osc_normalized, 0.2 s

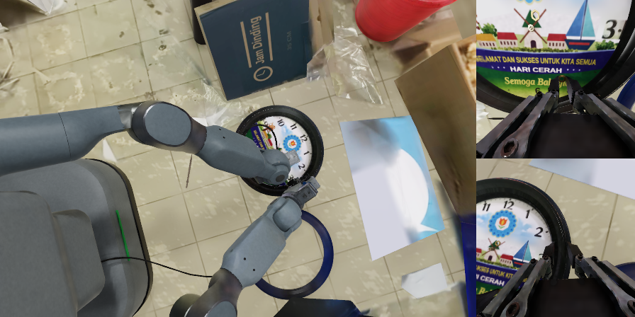R 664 -18 41, 46 19 -87, 37 -93 0, 25. L 537 64 32, 1 0 -100, 15 -99 0, 14. Camera 431 51 1138, 2 8 -100, 96 -29 0

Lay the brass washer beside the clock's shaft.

[0.000, 0.000, 0.000, 0.000, 0.000, 0.000, 1.00, 0.011, 0.014, 0.001, 0.006, -0.005, 0.000, 1.00]
